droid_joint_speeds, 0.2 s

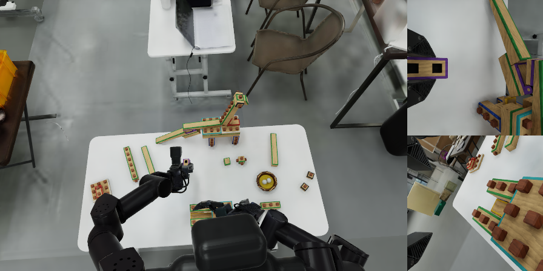R joints -3 -42 49 -121 -163 -7 -41, 238 68 229, 2 84 -54, -89 -22 -39, 89. L joints -48 32 -83 -74 94 14 34, 535 106 86, 54 -17 -83, -10 -99 14, 31. Camera 7 38 1464, 45 -2 -89, -7 -100 -1

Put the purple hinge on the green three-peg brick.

[0.02, 0.01, -0.03, 0.00, 0.02, 0.01, -0.02, 0.14, 0.24, 0.42, 0.06, -0.54, -0.02, -0.33, -0.22, 1.00]
